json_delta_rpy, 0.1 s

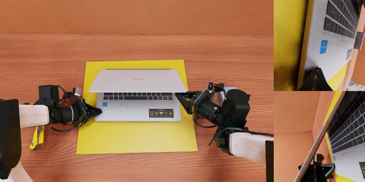R 369 -133 131, 63 73 -25, -20 -15 -97, 0. L 348 154 25, 31 -80 -51, 18 -48 86, 0. Camera 52 1 753, 47 1 -88, 1 -100 -1

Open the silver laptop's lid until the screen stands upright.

{"right": {"position": {"x": 9.1, "y": 0.5, "z": 4.7}, "rotation": {"roll": 0.0, "pitch": 0.4, "yaw": -0.2}}, "left": {"rotation": {"roll": 0.0, "pitch": -0.2, "yaw": 0.0}}}
